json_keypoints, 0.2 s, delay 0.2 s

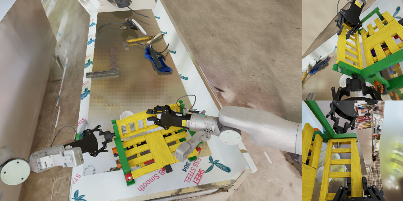R 528 9 179, 44 89 -14, 21 5 98, 23. L 490 169 138, 44 -85 -28, -74 -17 -65, 23. Camera 121 71 694, 68 -10 -73, -15 -99 0
{"right": {"points": [474.9, -97.6, 195.2, 523.8, 7.6, 157.7, 532.5, 9.7, 199.4]}, "left": {"points": [436.8, 271.2, 170.9, 473.6, 165.0, 123.7, 505.6, 172.4, 151.8]}}

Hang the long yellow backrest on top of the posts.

{"right": {"points": [474.9, -97.6, 195.2, 526.1, 8.1, 168.8, 530.3, 9.1, 188.4]}, "left": {"points": [449.0, 273.7, 180.1, 483.2, 167.1, 135.6, 500.8, 171.2, 144.0]}}
